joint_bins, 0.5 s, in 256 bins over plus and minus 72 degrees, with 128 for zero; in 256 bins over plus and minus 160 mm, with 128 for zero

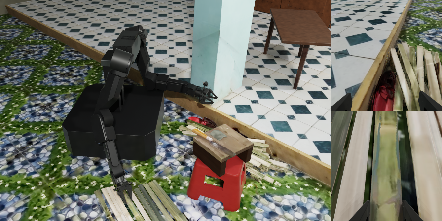R joints 19 20 -32 -41 -36 5 -10, 193 -609 18, 47 -62 -62, -79 -61 0, 33. L joints 15 -3 -10 72 5 -15 -7, 669 91 284, 90 -39 -18, -40 -92 1, 69. Torso joints 328. Base. Camera 524 -1715 1412, -9 82 -56, 99 10 0

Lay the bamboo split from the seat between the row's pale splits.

128 128 128 127 128 128 128 122 128 128 128 128 128 128 128 179 128 128 128 128
